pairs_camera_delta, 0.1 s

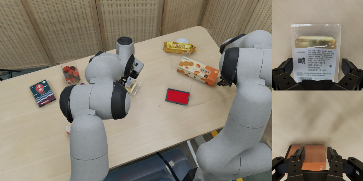R 469 -56 1394, -30 35 89, -48 75 -46, 40. L -52 -47 1410, -1 54 84, -43 76 -49, 85. Camera 1219, 0 -52 -85

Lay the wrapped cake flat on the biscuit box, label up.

R: position x=+4 y=+1 z=+22 rotation rx=+0.3 ry=+0.0 rz=-0.3 | L: position x=+1 y=+0 z=+20 rotation rx=+0.8 ry=+0.2 rz=+0.1
